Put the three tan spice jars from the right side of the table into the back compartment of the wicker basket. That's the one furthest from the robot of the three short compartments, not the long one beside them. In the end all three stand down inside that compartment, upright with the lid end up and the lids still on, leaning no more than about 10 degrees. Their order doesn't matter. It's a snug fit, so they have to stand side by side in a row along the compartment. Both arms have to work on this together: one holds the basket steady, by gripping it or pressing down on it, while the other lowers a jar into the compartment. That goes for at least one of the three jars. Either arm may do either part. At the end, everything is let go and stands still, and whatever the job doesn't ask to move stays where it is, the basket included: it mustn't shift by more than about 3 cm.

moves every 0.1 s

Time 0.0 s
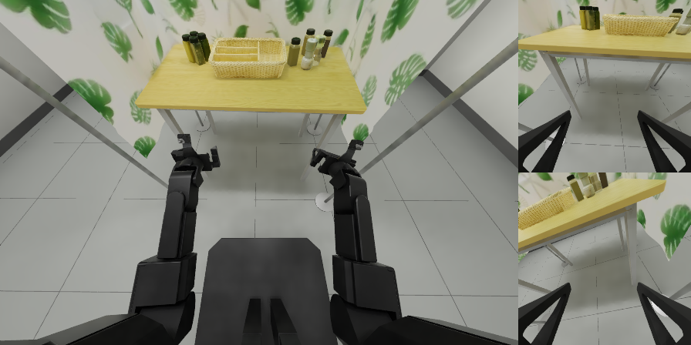C560 R564612336499539592594531488100e565609215 L447607339497534594600498503099e439608218

R500493500e500493500 L500493500e500493500
R500483501e500486501 L501487500e501486500
R500476501e500479501 L500480500e501479500
R499472501e500474501 L500474500e501474500
R499467501e500469501 L500470500e500469500
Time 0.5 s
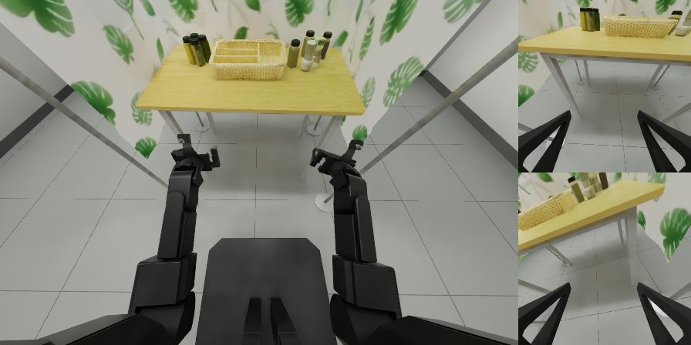C560 R564612336499539592594531488100e565609215 L447607339497534594600498503099e439608218

R499463501e500465501 L501466500e500465500
R499460501e500462501 L501462500e501462499
R499456501e500457500 L501457501e501458499
R499455501e500453499 L500456501e501454499
R499454502e500449499 L500455502e501450499
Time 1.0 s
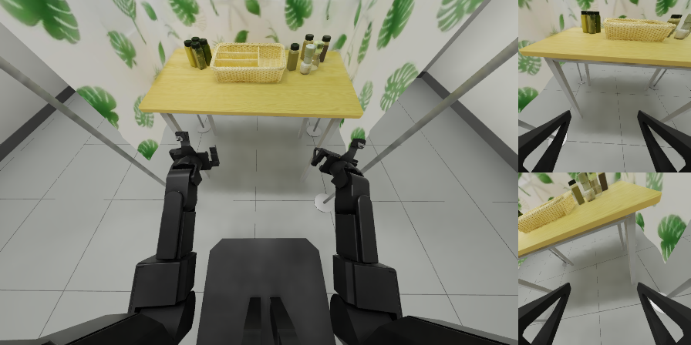C560 R564610335499541591594531487100e565609216 L446604338497535594600498504099e439608219

R499452503e500445499 L500455502e501446498
R499451504e500441499 L500456503e501442497
R500450505503499499500e500437498 L500455503e501438496
R500451504503499498500e500433497 L501456502e502434494
R501458503503500498500e500436495 L501463502e503437493
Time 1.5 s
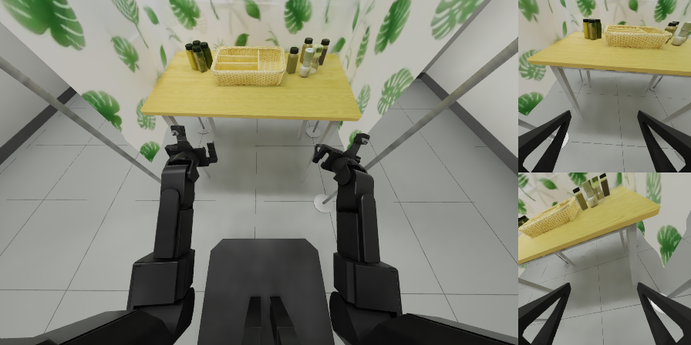C560 R563605335499540591594532488100e565609217 L446599338496535594600498505099e438608220

R501466503e500439494 L502470502e504440491
R501464503e499435493 L502469501e504436491
R501469502e499438493 L502472501e504439491
R501464503e499434493 L502468501e504435491
R502468502e499437493 L501471501e504438491
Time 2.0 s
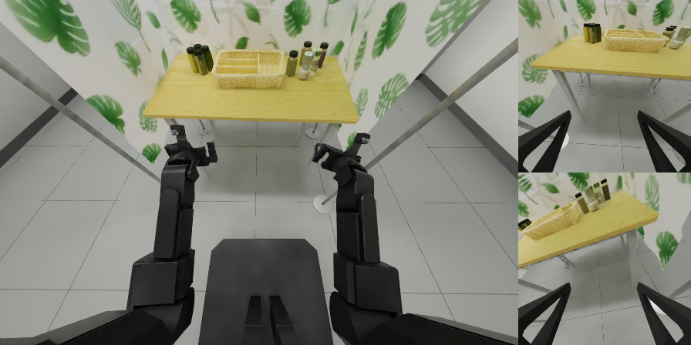C560 R563605335499540592594532488100e565609217 L446599338496534594600498505099e438608220

R501463503e499433493 L501467502e504434491
R502466503e499436493 L501470501e504437491
R501469503e499439493 L501473502e504440491
R502465503e499435493 L501469502e504436491
R501469502e499438493 L501473501e504439491
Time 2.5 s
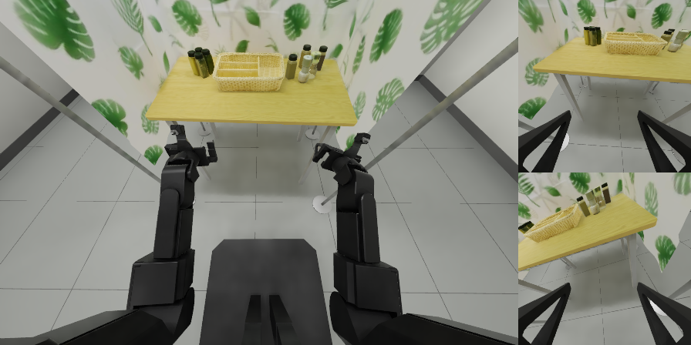C560 R563605335499539592594532488100e565609217 L446598338496534594600498505099e438608220

R501464502e499434493 L501468501e504435491
R502468502e499437493 L501471501e504438491
R501463503e499433493 L501467501e504434491
R502466503e499436493 L501470501e504437491
R501468503e499439493 L501473502e505440491
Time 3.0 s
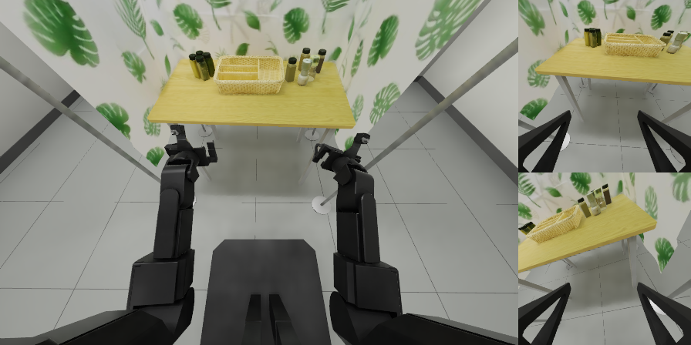C560 R563605335499540592594532488100e565609217 L446598338496534594600498504099e438608220

R502465503e499435493 L501469502e505436491
R501469502e499438493 L501473501e505439491
R502465503e499434493 L501468501e504435491
R501468502e499437493 L501472501e504438491
R501463503e499433493 L501467501e505434491
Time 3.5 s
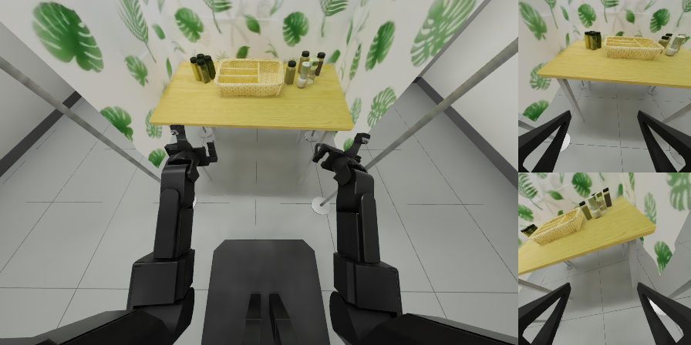C560 R563605335499540592594532487100e565609217 L446598338496534594600498505099e438608220

R501466503e499436493 L501471501e505437491
R501469503e499439493 L501473502e505440491
R501464503e499435493 L500470502e505436491
R501469502e499438493 L500473501e505439491
R501464503e499434493 L500468501e504435491
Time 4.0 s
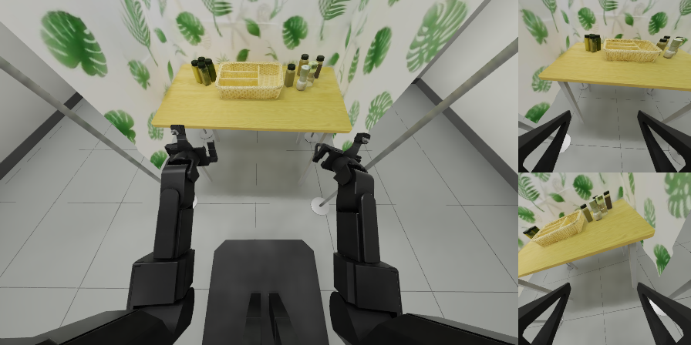C560 R563605335499540592594532488100e565609217 L446598338497534594600498504099e438608220

R501468502e499437493 L500471501e505438491
R501463503e499433493 L500467501e504434491
R501466503e499436493 L500471501e505437491
R501469503e499439493 L501473502e505440491
R501465503e499435493 L500470502e505436491
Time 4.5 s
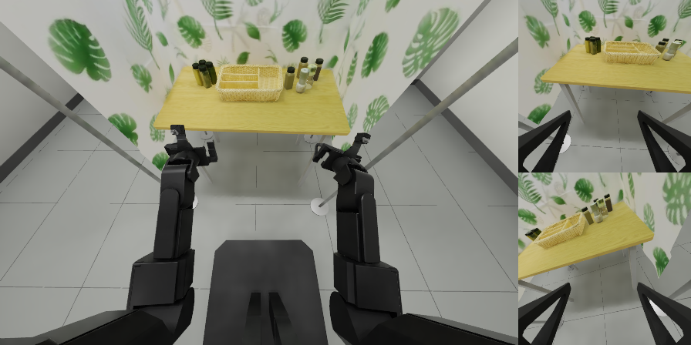C560 R563604335499539592594532488100e565609217 L446598338497534594600498504099e438608220

R501469502e499438493 L500473501e505439491
R501465502e499434493 L500468501e505435491
R501468502e499437493 L500472501e504438491
R501463503e499433493 L500467501e505434491
R501467503e499436493 L500471501e505437491
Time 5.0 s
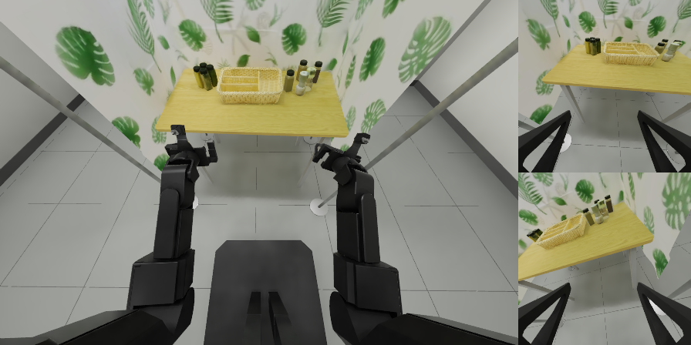C560 R563605335499540592594532487100e565609217 L446598338497535594600498504099e438608220

R501469503e499439493 L500473502e505440491
R501465503e499435493 L500470502e505436491
R501469502e499438493 L500473501e504439491
R501465502e499434493 L500468501e505435491
R501468502e499437493 L500471501e505438491
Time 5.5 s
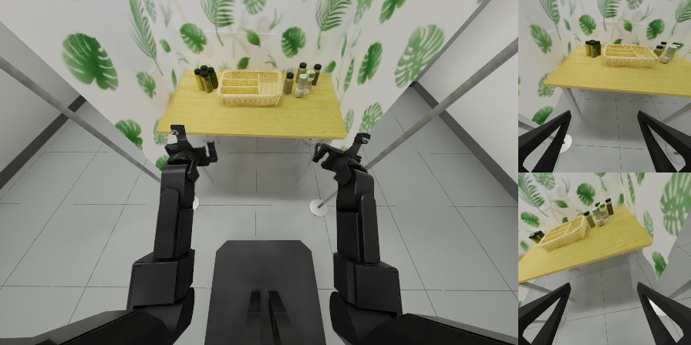C560 R563605335499540592594532488100e565609217 L446598338497534594600498504099e438608220

R501463503e499433493 L500467502e505434491
R501466503e499436493 L500471502e504437491
R501469503e499439493 L500473502e505440491
R501465503e499435493 L500470501e505436491
R501469502e499438493 L500473501e505439491
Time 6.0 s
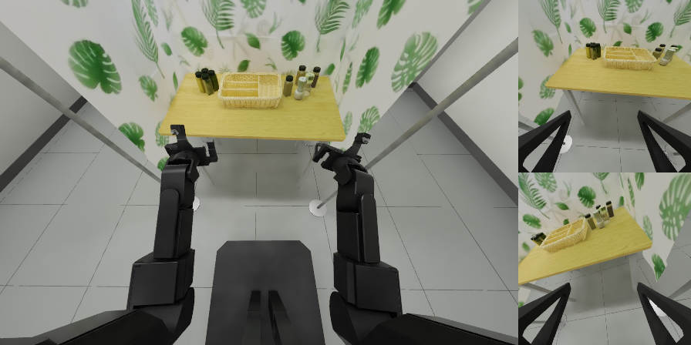C560 R563604335499539592594532488100e565609217 L446598338497534594600498504099e438608220

R501465502e499434493 L500469501e505435491
R501468502e499437493 L500472501e505438491
R501464503e499433493 L500468501e504434491
R501467503e499436493 L500471501e505437491
R501469503e499439493 L500474502e505440491
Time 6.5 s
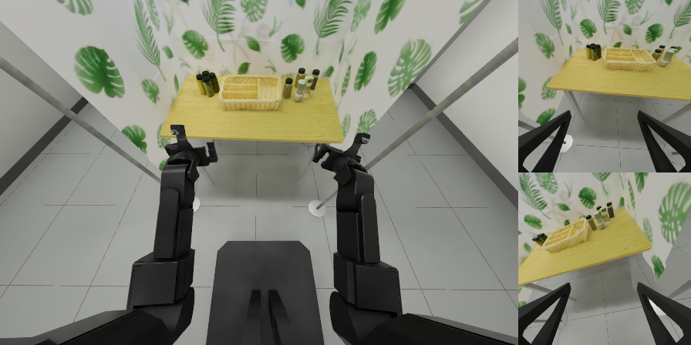C560 R563605335499540592594532488100e565609217 L446598338497534594600498504099e438608220

R501471503e499440493 L500475501e505441490
R501474502e499443493 L500478501e505444491
R501477502e499446493 L500482500e505447491
R501481501e499449493 L500485500e504450491
R501483501e499452494 L500485500e504453492
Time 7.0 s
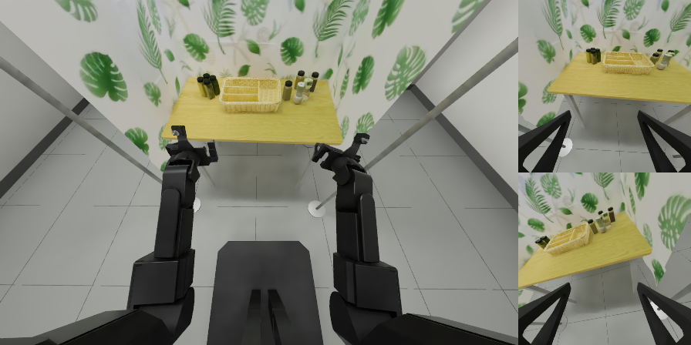C560 R563605336499537593594531489100e565609217 L446599339497532595600499504099e438608220

R501483501e499455494 L501486499e505456492
R502484501e499458495 L501487498e504459492
R501483500e499461495 L500487498e504462493
R501483499e499464496 L501486499e503465494
R500484499e499468496 L501484500e503468496
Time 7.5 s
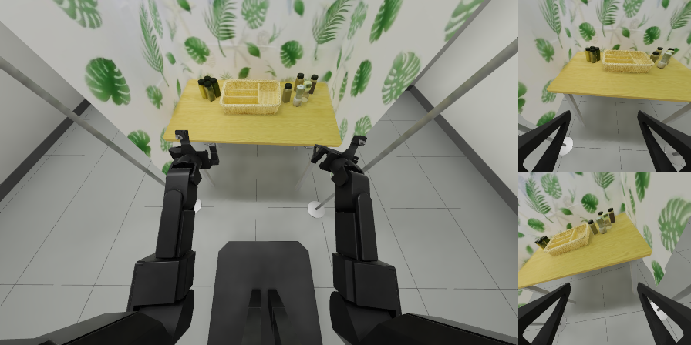C560 R563608337499537593595531489100e565609217 L446603339497533594600499503099e438608219

R501485499e499471496 L501483500e503471497
R500487498e499474496 L501484499e503474497
R500485498e499477497 L501484499e503477498
R499484499e499480498 L500483500e502480499
R499485500e499483499 L499484501e501483500
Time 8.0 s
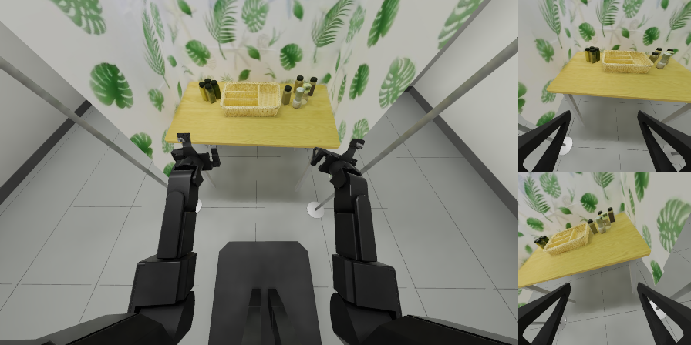C560 R564611336499538592595530488100e565609216 L447606339498533594600498503099e438608219

R499487500e499486500 L499487500e501486500
R499491500e499489500 L499490501e501489500
R499494500 L499492501
R499495501 L500494501
R499496501 L499495501
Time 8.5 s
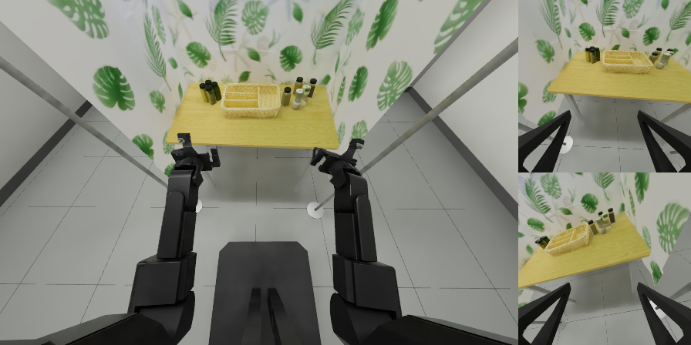C560 R564611336499539592595530488100e565609216 L447606339498534594600498503099e438608218

R499496501 L499496501
R499496501 L499496501
R499496501 L499496501
R499497501 L500496501
R499498500 L500496501
R499498500 L500497501
L500497501
L500498501
L500498500
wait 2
L500498501 B505501500
B510502500
B514503500
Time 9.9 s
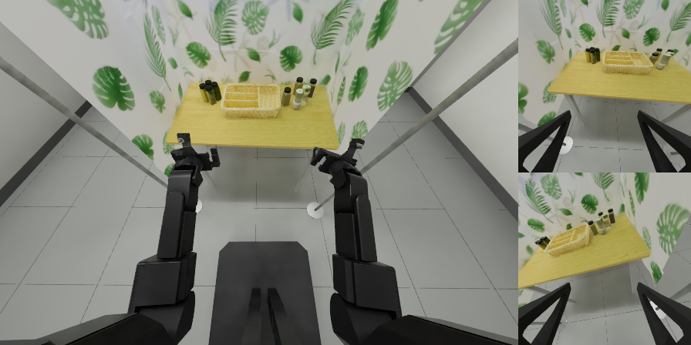C560 R564611336499538592595530488100e565609216 L447606339497534594600498503099e438608219

B518504500
B520505500
B520505500
B520505500
B520505500
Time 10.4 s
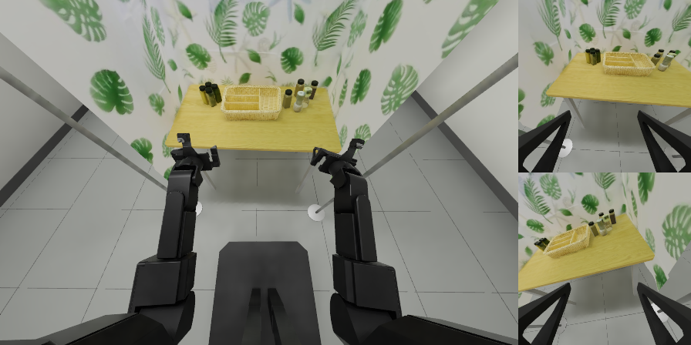C560 R564611336499538592595530488100e565609216 L447606339497534594600498503099e438608218

B520505500
B520506500
B520506499
B520506500
B520505500
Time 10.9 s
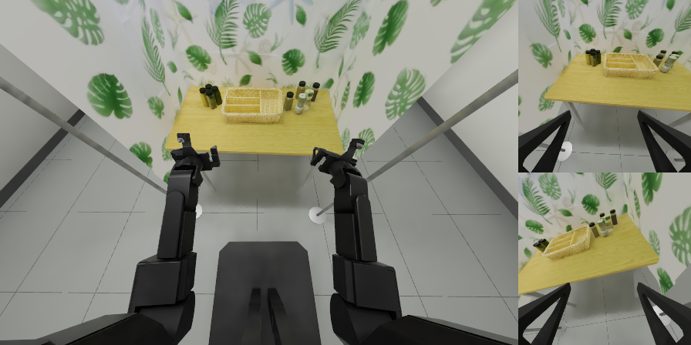C560 R564611336499538592595530488100e565609216 L447606339497534594600498503099e439608218

B520505500
B520505500
B520505500
B520505500
B520505500
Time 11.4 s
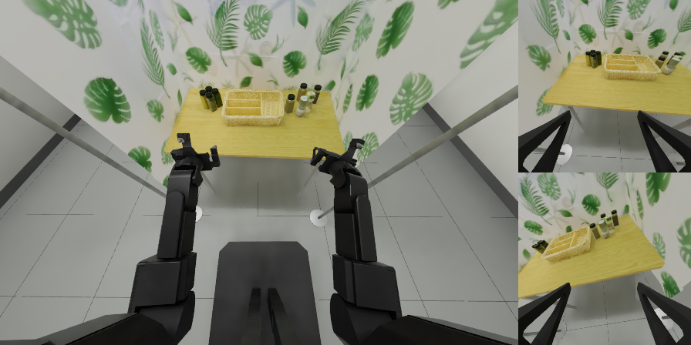C560 R564611336499538592595530488100e565609216 L447606339497534594600498503099e439608218

B520505500
B520505500
B520505500
B520505500
B520506500
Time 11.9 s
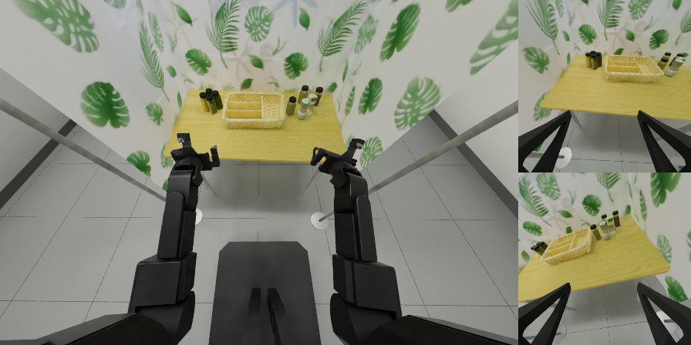C560 R564611336499538592595530488100e565609216 L447606339497534594600498503099e439608218

B519506500
B519506500
B519505500
B520505500
B520505500
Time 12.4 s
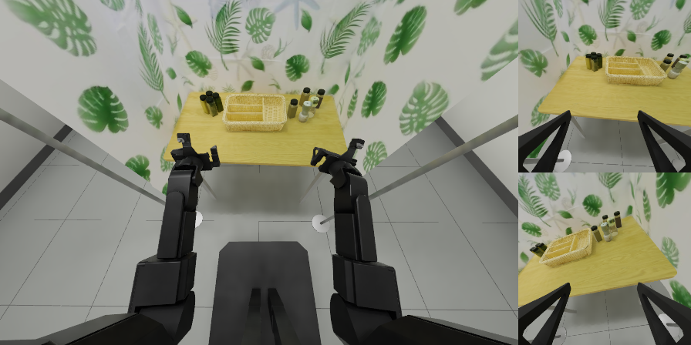C560 R564611336499538592595530488100e565609216 L447606339497534594600498503099e439608218

B520505500
B520505500
B520505500
B520505500
B520505500
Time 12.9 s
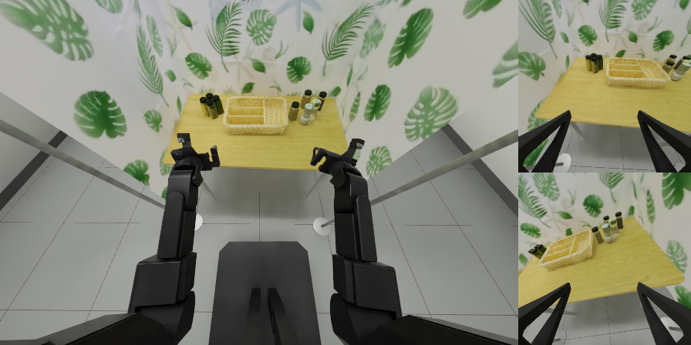C560 R564611336499538592595530488100e565609216 L447606339497534594600498503099e438608218

B520505500
B520506500
B520506500
B520506500
B520505500
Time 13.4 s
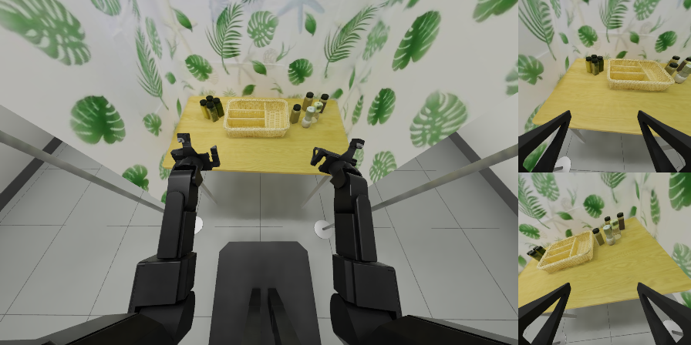C560 R564611336499538592595530488100e565609216 L447606339497534594600498503099e439608218

B520505500
B520505500
B520505500
B520505500
B520505500
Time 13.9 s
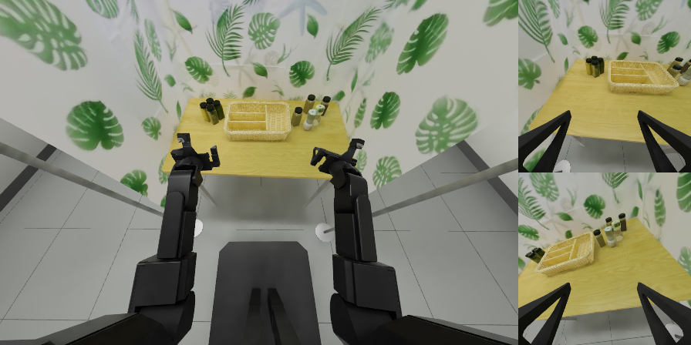C560 R564611336499538592595530488100e565609216 L447606339497534594600498503099e439608218

B520505500
B520505500
B520505500
B520506500
B519506500
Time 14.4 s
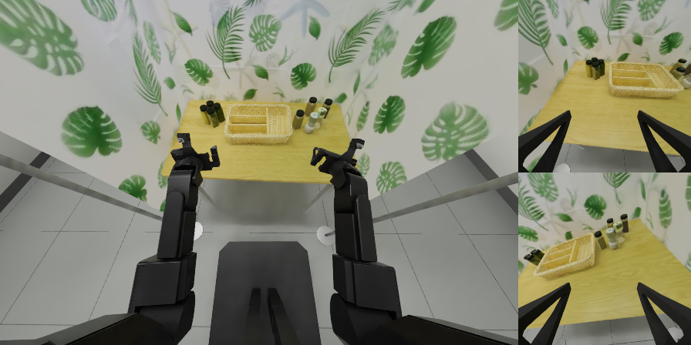C560 R564611336499538592595530488100e565609216 L447606339497534594600498503099e439608218

B519506500
B519505500
B520505500
B520505500
B520505500
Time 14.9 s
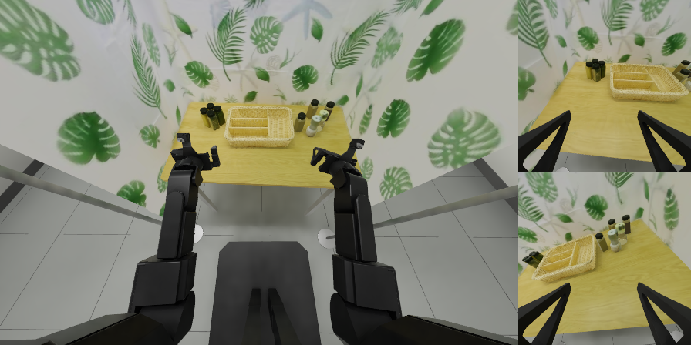C560 R564611336499538592595530488100e565609216 L447606339497534594600498503099e439608218

B520505500
B520505500
B520505500
B520505500
B520505500
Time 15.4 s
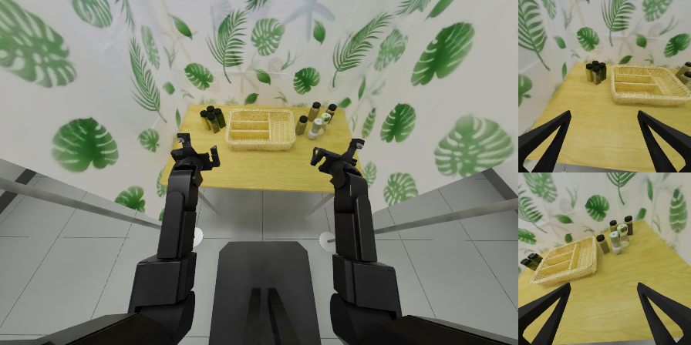C560 R564611336499538592595530488100e565609216 L447606339497534594600498503099e439608218

B520505500
B520506500
B520506500
B520506500
B520505500
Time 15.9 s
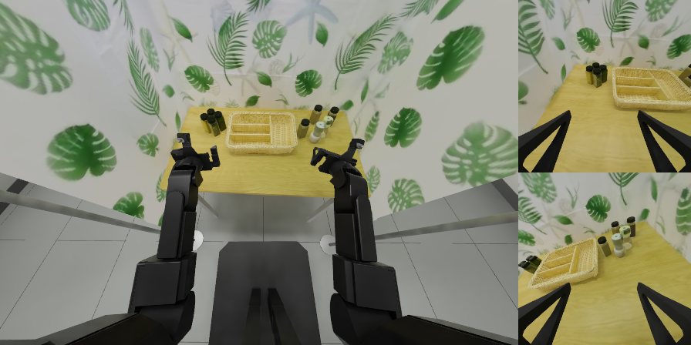C560 R564611336499538592595530488100e565609216 L447606339497534594600498503099e439608218

B520505500
B520505500
B520505500
B520505500
B520505500
